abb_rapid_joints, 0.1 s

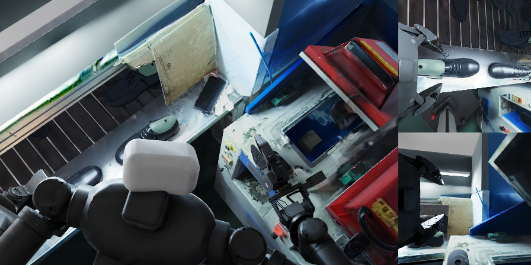R joints 94 -70 -53 -143 -142 -1 31, 351 -190 369, 74 67 3, 4 0 -100, 92. L joints 86 20 43 -137 6 20 -39, 64 419 86, 35 -19 -92, -57 -82 -5, 92. Camera -113 -152 1530, 35 10 -93, 26 -96 0
T_ROB_R: MoveAbsJ [94.3,-69.8,-53.3,-142.9,-141.6,-0.6,31.5], vmax, fine, tool0;
T_ROB_R: g_MoveTo 92.4;
T_ROB_L: MoveAbsJ [86.3,20.1,42.8,-137.3,6.4,20.4,-38.9], vmax, fine, tool0;
T_ROB_L: g_MoveTo 92.2;

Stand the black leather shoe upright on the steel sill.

T_ROB_L: MoveAbsJ [93.4,13.9,51.5,-141.0,9.9,16.4,-43.4], vmax, fine, tool0;
T_ROB_L: g_MoveTo 92.4;
